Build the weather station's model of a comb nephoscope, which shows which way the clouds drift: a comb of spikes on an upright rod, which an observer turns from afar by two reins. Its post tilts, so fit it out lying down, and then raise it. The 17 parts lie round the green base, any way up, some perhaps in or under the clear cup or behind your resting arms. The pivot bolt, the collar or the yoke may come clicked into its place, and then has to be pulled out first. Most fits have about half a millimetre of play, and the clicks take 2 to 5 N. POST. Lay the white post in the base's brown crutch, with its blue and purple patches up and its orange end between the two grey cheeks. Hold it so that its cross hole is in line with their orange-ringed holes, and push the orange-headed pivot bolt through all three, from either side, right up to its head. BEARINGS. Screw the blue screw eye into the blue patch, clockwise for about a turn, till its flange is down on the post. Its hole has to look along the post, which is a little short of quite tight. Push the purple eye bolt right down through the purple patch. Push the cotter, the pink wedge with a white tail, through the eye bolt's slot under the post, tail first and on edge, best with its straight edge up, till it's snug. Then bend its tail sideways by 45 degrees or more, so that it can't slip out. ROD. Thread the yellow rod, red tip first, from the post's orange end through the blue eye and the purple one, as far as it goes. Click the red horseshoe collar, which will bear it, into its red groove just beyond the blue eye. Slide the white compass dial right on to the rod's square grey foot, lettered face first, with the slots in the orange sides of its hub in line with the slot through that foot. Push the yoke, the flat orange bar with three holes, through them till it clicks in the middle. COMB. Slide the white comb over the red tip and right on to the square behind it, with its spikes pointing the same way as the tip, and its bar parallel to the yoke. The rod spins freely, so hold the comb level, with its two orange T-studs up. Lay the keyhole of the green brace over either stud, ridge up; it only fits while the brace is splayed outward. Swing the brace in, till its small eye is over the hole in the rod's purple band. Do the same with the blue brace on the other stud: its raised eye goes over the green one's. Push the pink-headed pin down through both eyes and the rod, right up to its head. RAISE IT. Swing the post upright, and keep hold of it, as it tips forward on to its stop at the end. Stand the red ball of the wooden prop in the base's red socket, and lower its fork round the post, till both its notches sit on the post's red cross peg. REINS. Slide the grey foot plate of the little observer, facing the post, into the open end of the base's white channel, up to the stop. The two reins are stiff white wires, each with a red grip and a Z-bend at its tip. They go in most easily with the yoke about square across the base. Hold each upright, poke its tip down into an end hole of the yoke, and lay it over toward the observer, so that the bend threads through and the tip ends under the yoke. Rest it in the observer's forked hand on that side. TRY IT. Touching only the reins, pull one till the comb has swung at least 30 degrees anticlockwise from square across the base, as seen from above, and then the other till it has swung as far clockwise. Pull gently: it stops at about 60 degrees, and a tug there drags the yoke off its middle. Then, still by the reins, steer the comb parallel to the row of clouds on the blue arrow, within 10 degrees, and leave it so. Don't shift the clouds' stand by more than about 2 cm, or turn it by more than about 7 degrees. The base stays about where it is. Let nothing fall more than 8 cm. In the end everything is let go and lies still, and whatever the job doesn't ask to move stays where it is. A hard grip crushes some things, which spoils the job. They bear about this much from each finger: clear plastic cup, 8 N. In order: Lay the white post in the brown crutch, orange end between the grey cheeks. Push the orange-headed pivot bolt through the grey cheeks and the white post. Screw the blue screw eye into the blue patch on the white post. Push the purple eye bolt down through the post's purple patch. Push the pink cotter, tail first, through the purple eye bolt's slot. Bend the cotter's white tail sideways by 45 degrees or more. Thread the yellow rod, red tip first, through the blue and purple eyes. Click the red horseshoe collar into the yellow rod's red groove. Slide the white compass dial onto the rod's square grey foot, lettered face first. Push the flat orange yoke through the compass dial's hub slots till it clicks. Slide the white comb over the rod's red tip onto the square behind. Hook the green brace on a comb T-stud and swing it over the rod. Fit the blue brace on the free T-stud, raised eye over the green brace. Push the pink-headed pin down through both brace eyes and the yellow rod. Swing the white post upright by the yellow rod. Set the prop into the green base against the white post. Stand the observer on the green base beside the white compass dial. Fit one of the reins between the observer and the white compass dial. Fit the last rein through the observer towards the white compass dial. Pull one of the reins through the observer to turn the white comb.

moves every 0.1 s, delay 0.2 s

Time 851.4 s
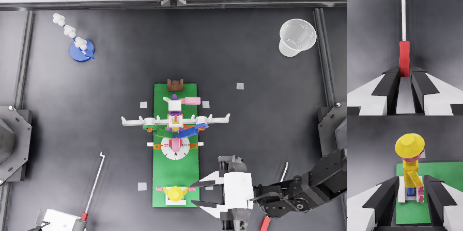C573 R508670256414550502502499600026 L442692238509586550596505474009

L502492493498502498492
L502493493
L502493493
L502494493
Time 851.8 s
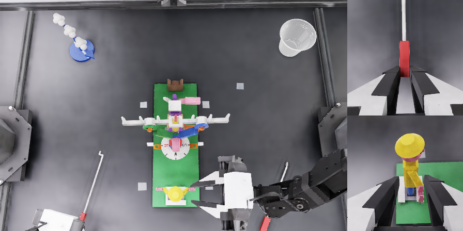C573 R508670256414550502502499600026 L442690238509586549596505474009

L502495494
L501496495
L500498497
L499499498
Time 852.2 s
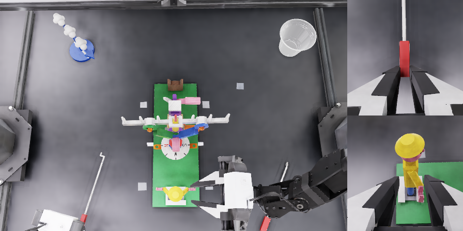C573 R508670256414550502502499600026 L443689237510587548596504474009

hold
hold
hold
hold
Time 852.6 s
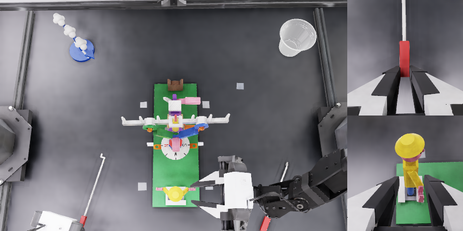C573 R508670256414550502502499600026 L443688236511587548596503473009

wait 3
R507489500493502501500 L505485502496497496492
R514479499486505501500 L511470504491496491492
R519469500481507502500 L516457508487493487492
R521466498479507503500 L519454512485491485492
R522466498478507503500 L520455512484490486492
R522467498478507503500 L519456511484490486492
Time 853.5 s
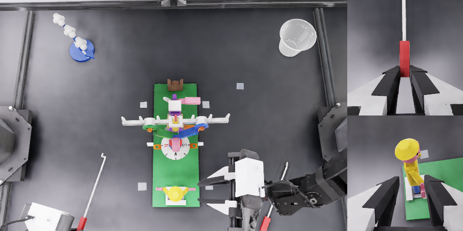C573 R512663256413549500508515599026 L446677236519591538597489476009

R522470497478507502500 L517463505483492488492
R521471497478506501500 L516469500482494490492
R521479494479505498500 L512483491480497493492
R520484492479504497500 L511493484478499496492
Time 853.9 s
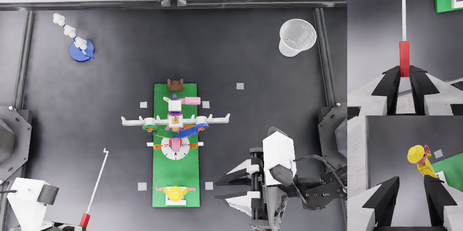C573 R519650255411545496516541590026 L452660237532592520595469489009

R517496485480502493500 L510499477477500497492
R514503481480500491500 L510502475478501498492
R511510477481498489500 L511501475478501497491
R509510474481497489500 L512499475477500497492
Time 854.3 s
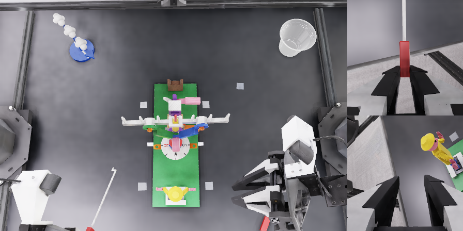C573 R525645252413548489525562575026 L456655230538592495592462499009

R507509472481496490500 L515495478477498495491
R505507471481497490500 L517492480477497494492
R503504471480497491500 L520488485478495493491
R501501470479498492500 L522487489479494493491
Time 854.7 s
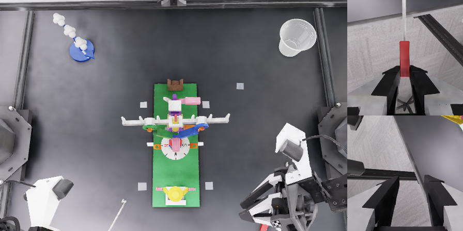C573 R529649245420555476533574559026 L459653221543585469590458509009

R499497471479499493500 L524484493479492491491
R498494472478500494500 L526482497480490490491
R496491475478501495500 L527480502481489490491
R494488476478501496500 L528479507481488490492
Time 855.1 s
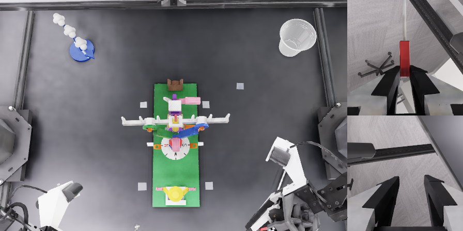C573 R530650236426555461541582540026 L465647217553570452585453525009

R492486479478503497500 L529480514483486489492
R490484481477504497500 L530479519484484489492
R487483486478506498500 L529479523485483489492
R485481488478507500500 L528479527486482488492
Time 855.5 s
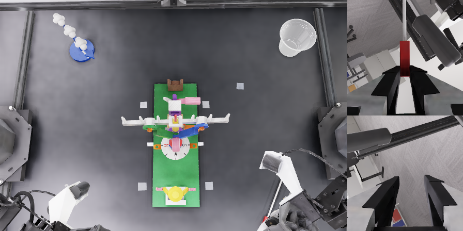C573 R530646228429549449548586516026 L473639218567551447574450546009

R482481491477509500500 L527481533487480489492
R480480494476511499500 L526482538487479490492
R485484498485508500500 L519490529491485494492
R485485501487508501500 L516492531493485494492
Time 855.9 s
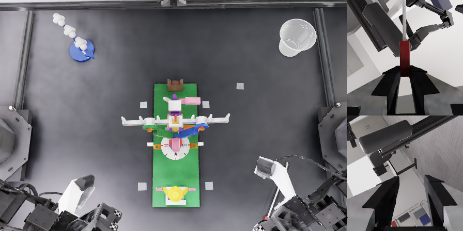C573 R526642225426537444550586490026 L481631225583532454556450565009

R483483502485509502500 L516491536493483493492
R485485501487507502500 L514493531495485494492
R484486504488508502500 L513495536496484494492
R481485507486511502500 L512494541495482494492
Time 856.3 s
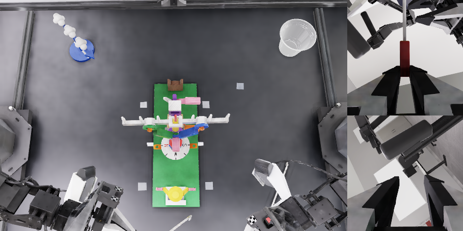C573 R522638225421529446550582471026 L486627234591521466540452578009

R483487507488509502500 L510496535496485495492
R483487510488510502500 L509498538496484495492
R481487514487512502500 L507500543497481494492
R483489512490511502500 L506501538498484495492
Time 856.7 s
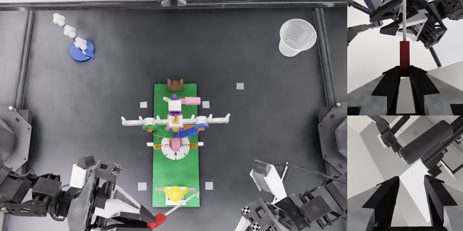C573 R518635227416522451546576455026 L489624244597513480524454586009

R483490515491512502500 L505519526499489498492
R482490518489514502500 L504536516500493500492
R484491515490512502500 L504537511500495500492
R484492520490514502500 L503523508501497500492
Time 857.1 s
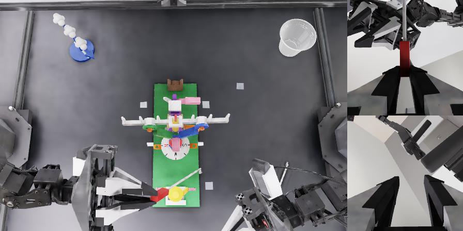C573 R513633231410517460539569439026 L490625254600507494509456589009

R482494525490517501500 L503513507
R482496530489519501500 L503509507
R483498532489520500500 L503509507501497501492
R486501532491520500500 L503508507
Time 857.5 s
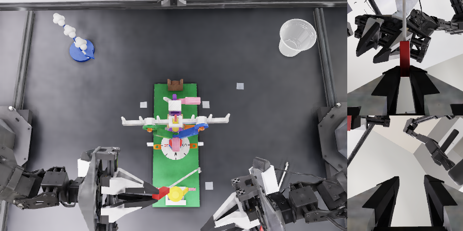C573 R509632238404513474528560425026 L490630254600506495508456590009

R488502530492518500500 L503509507
R491501525494515500500 L502506506
R494499516497510500500 L501503504
R495499514498508500500 L501502502
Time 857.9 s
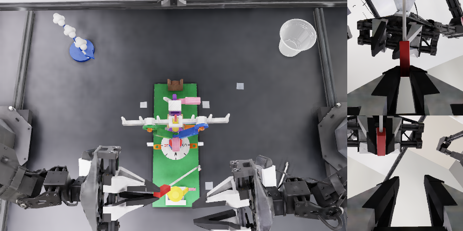C573 R505633248401513494512551415026 L491632255600507496506456589009

R495500513498508500500
R495500513499508501500
R496500513499507501500
R496499512499506501500
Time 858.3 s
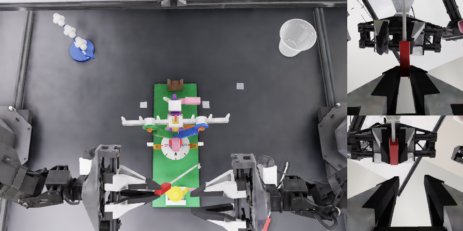C573 R504634252401515502505547412026 L491632256600507497506456589009

R496500512499507500500
R496500512499507500500
R497499509500505501500
R497497506500503501500
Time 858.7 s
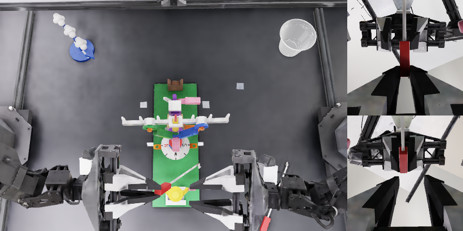C573 R504635255402516508500545411026 L491632256600507497506456589009

R497497504
R497497504
R497497503
R497496503
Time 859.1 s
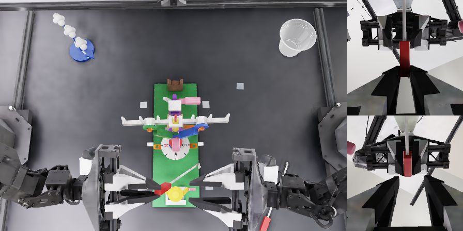C573 R504636256402516510498544410026 L491632256600507497506456589009

R498497503
R498498502
hold
hold
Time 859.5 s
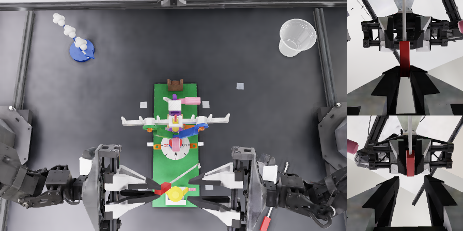C573 R503635257402515511497544410026 L491632256600507497506456589009

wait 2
R492500502500500499500
R485500503
R484501504500500498500
R486502502
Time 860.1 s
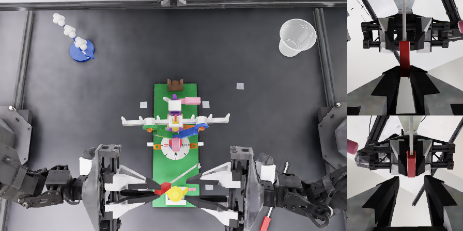C573 R501635257402515512497545411026 L491632256600507497506456589009

R488502501
R489501500
R492501500
R493501500
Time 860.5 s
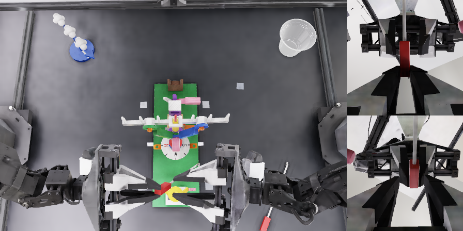C573 R496635258402517512497545411026 L491632256600507497506456589009

R493502500
R493501500
R494501500
R495501500
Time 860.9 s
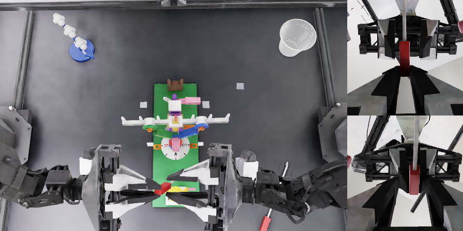C573 R494636259402517512497546411026 L491632256600507497506456589009

R497500500
hold
hold
hold
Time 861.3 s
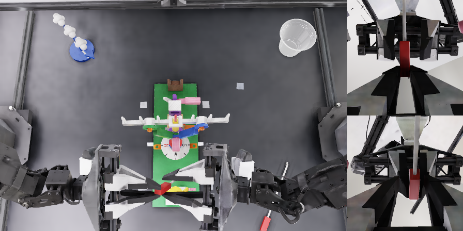C573 R492636259402517512497546411026 L491632256600507497506456589009

R500500500499500500473
R500500500499500499473
R500500500499500500487
R501499500500500500491
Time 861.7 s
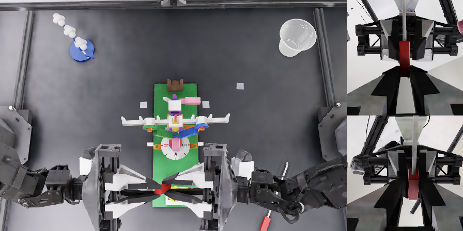C573 R492636259402517511498546411011 L491632256600507498505456589009

R500499501500500500491
R500499501500500500491
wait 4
L499500499500500500514
hold
L500500500500500500496
R501499499 L500499500500500500490
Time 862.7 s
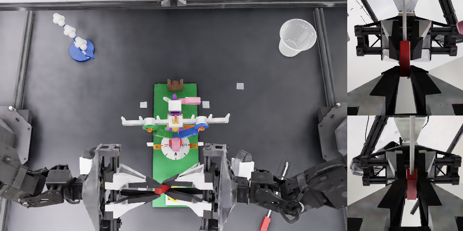C573 R492637259402518511498545411009 L491632256600507498505456589015

R501500498 L500500499500500500495
L499501498
R501498499
hold
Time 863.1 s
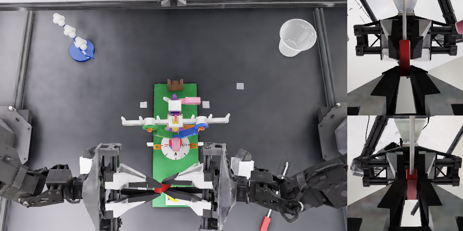C573 R492637259402518511498545411009 L491632257600507498505456590010

L500500498500501500508
L499501498500501500508
L499501499500501500505
hold
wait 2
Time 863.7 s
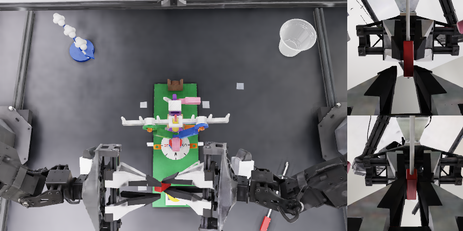C573 R492636259402517512497545411009 L491632256600507498505456589018

L495500500
L490499501
L484497501
L482496500
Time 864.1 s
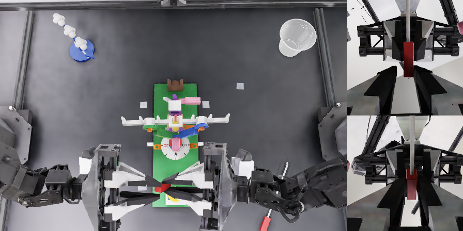C573 R492636259402517512497545411009 L490633256600508497506456589018

L486496501
L489496502
L490496504
L490495504
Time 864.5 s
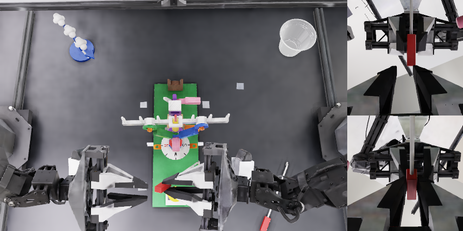C573 R492636259402517512497545411009 L485633256600508496507456590018

L491495503
L492496503
L492497503
L494497503
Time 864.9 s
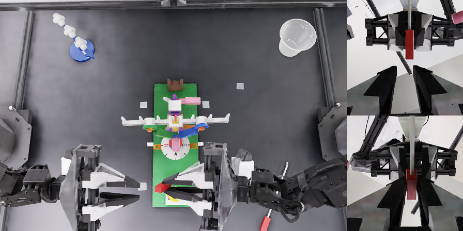C573 R492636259402517512497545411009 L482632256600508496507456590018

L497498503
L499498503
L500498503
L500497503
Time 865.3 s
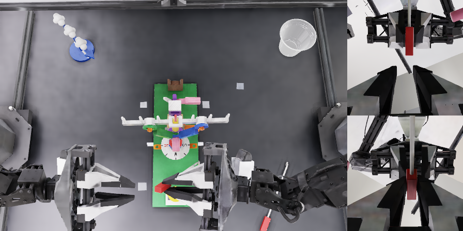C573 R492636259402517512497545411009 L480632256600508496507456590018

L500497503
L500498502
hold
hold
hold
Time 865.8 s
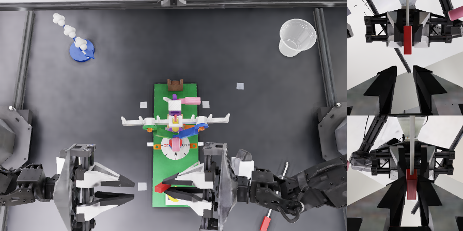C573 R492636259402517512497545411009 L480632256600507497506456590018

R513497499
R526496498500500501491
R533495507496499507491
R533498517493498512491
R531500528493498515491
R530501532493498517491
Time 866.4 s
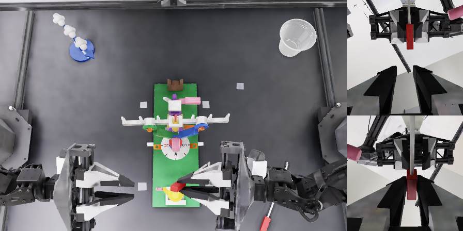C573 R500634260401513510496541409009 L480632256600507497506456589018

R520502523496499511491
R520502521496498512491
R524502524493497514491
R526501529492496517491
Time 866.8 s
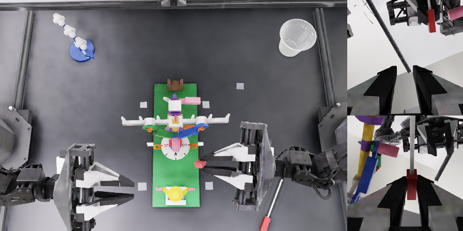C573 R509633269400496508491531405009 L480632256600507497506456589018

R525500530491496517491
R506499520494497511491
R490501511498499504491
R482502505
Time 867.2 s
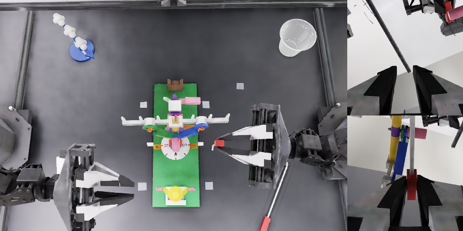C573 R517632278403476505491518402009 L480632256600507497506456589018

R482500504
R484500504499500500491
R488501504
R491505504
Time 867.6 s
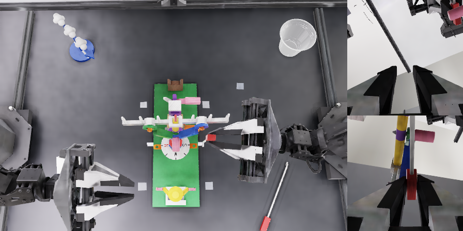C573 R513630279404473504492517402009 L480632256600507497506456589018

R493509503
R493510504
R494510504
R494510505
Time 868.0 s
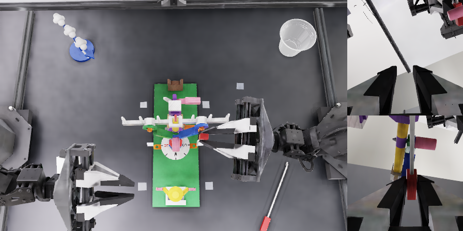C573 R510631280404473503492517402009 L480632256600507497506456589018

R495508505
R497506504
R498503503
R499503502
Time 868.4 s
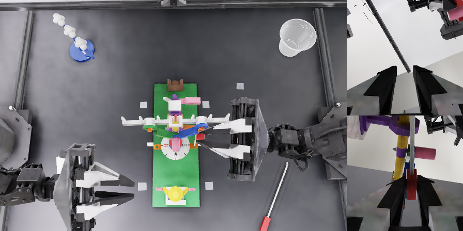C573 R509633280404473503492517402009 L480632256600507497506456589018

R499504502
R499503502
R499502502
R499501502
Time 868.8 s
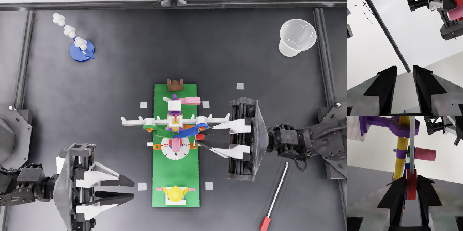C573 R509634280404473503492517402009 L480632256600507497506456589018

R499500502
hold
hold
hold
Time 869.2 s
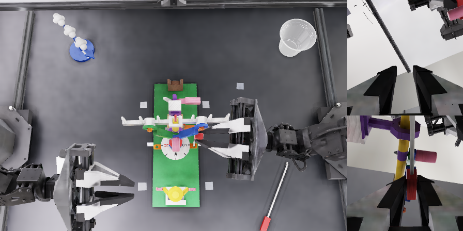C573 R508634281404474504492517402009 L480632256600507497506456589018

hold
R500501500
R500502500499499499491
hold
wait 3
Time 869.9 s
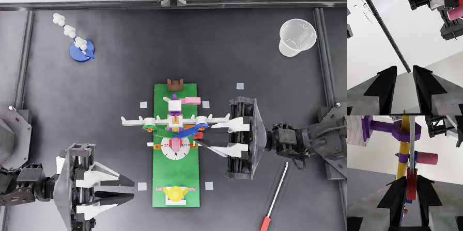C573 R508635281403474504492516402009 L480632256600507497506456589018

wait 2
R501501500
R501503501
R501505501
R500507501
R500510501
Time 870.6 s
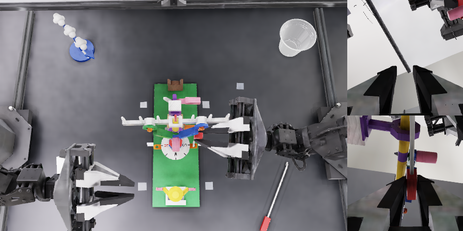C573 R508634281404473503492515401009 L480632256600507497506456589018

R500510501
R501510501
R501510501
R501510501
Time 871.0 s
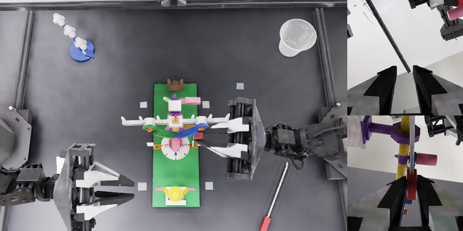C573 R508635281404473503492515401009 L480632256600507497506456589018

R500509501
R501508501
R501507501
R501507501
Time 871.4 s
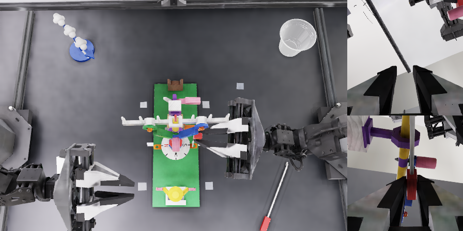C573 R508637281404473503492515401009 L480632256600507497506456589018

R501507501
R501507501
R501506501
R500505501
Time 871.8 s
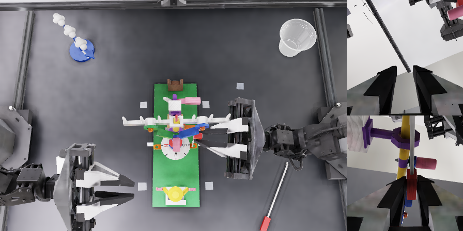C573 R508637281404473503492515401009 L480632256600507497506456589018

R500505501
R500504500
R500504500
R500503501
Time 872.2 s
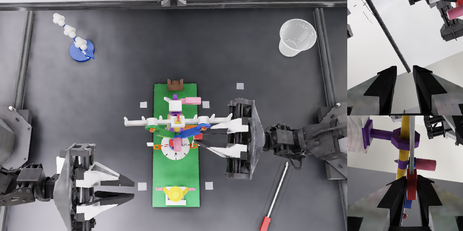C573 R508637281404472503492515401009 L480632256600507497506456589018

R500503500
R500504500
R500503500
R500503500
R500503500
R500503500
R500503500
R500503500
R500503500
R500503500
R502498498500501499491
R504492497500503500491
R503493497
R502490494
R501489495500499503491
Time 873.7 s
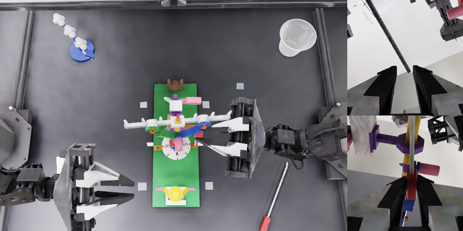C573 R509638282403476506490515402009 L480632256600507497506456589018

R501490495501499503491
R501489495501499503491
R501489495501499503491
R501491496
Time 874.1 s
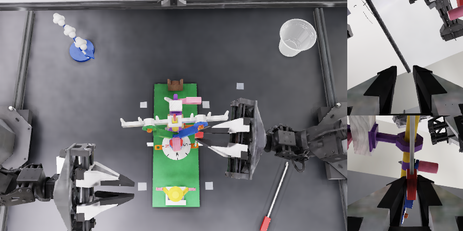C573 R509638282403476507489515402009 L480632256600507497506456589018

R501494497
R500496498
R499498499
hold
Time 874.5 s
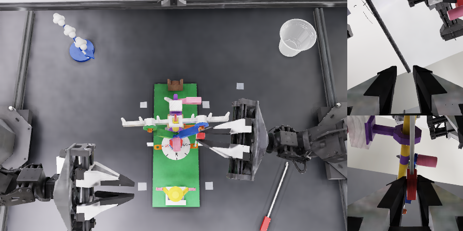C573 R509636281404474506490515402009 L480632256600507497506456589018

R499498500
R499498500
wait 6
R499499502500498499491
R498499503500495498491
R499498504499496498491
